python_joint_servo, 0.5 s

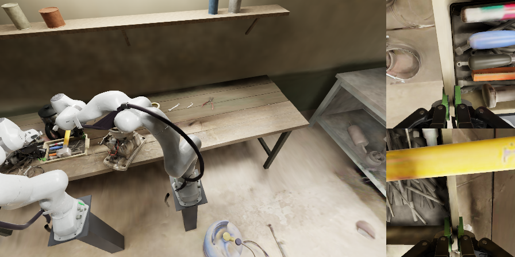R joints 45 40 13 -76 -10 118 -26, 427 264 179, 3 6 -100, 100 -6 2, 10. L joints 11 -27 15 -162 8 135 23, 312 494 162, -1 -3 -100, -5 -100 3, 10. Camera -520 -261 1154, 63 -17 -76, -26 -97 0
right.servo_j([0.793, 0.691, 0.236, -1.325, -0.169, 2.052, -0.452])
right.gripper.move(0.010)
left.servo_j([0.198, -0.464, 0.268, -2.831, 0.134, 2.348, 0.404])
left.gripper.move(0.010)

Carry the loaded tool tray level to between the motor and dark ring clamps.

right.servo_j([0.798, 0.792, 0.219, -1.364, -0.156, 2.189, -0.444])
right.gripper.move(0.000)
left.servo_j([0.191, -0.235, 0.296, -2.844, 0.142, 2.604, 0.450])
left.gripper.move(0.000)
